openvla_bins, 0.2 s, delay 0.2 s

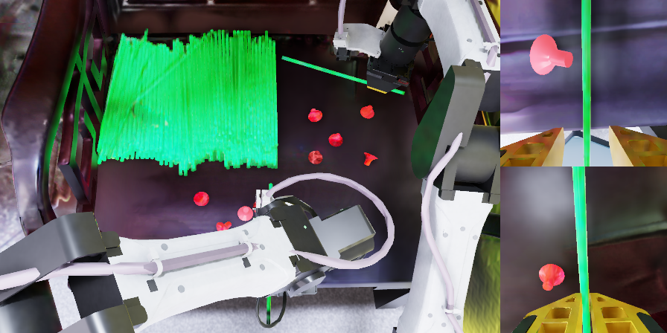R 221 -150 825, -12 39 91, 29 -86 41, 4. L 30 155 695, -6 27 96, 100 3 6, 28. Camera 726, 6 -42 -91

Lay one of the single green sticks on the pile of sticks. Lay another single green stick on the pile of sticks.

128 128 128 128 128 128 0 125 131 133 128 128 128 80
